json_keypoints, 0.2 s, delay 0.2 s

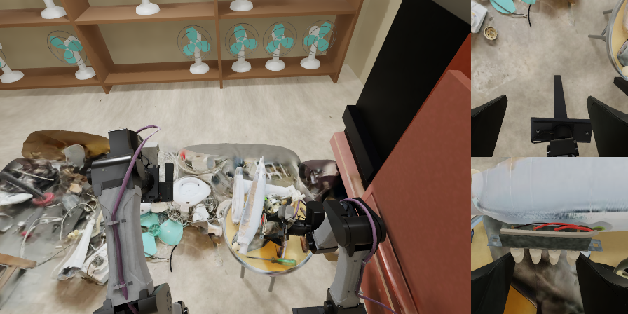R 304 -64 619, 25 96 -14, 97 -24 8, 64. L 277 276 906, 49 2 -87, 1 -100 -2, 87. Camera -100 59 1482, 67 -3 -74, -6 -100 -2
{"right": {"points": [273.9, -179.0, 635.7, 263.1, -54.0, 615.3, 344.3, -74.1, 622.0]}, "left": {"points": [218.2, 274.0, 1010.6, 277.7, 222.7, 905.3, 276.7, 329.7, 906.9]}}

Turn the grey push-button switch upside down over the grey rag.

{"right": {"points": [270.5, -176.7, 618.7, 276.6, -55.5, 607.0, 318.9, -65.4, 607.2]}, "left": {"points": [218.3, 274.0, 1010.7, 277.8, 222.7, 905.4, 276.8, 329.7, 907.1]}}
